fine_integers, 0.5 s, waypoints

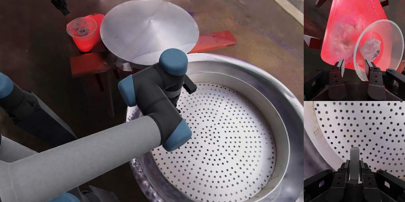R 481 -242 196, 0 1 -100, -13 -99 0, 16. L 489 693 103, 12 -44 -89, 23 -86 46, 37. Camera 228 -459 864, 31 37 -88, 77 -64 0
48122,-24188,19618,-31295,2078,50,1633,48870,69314,10313,26443,3461,847,3673

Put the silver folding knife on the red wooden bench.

46199,-2548,21805,-31293,2078,50,43,48895,69314,10338,26458,3446,845,3668
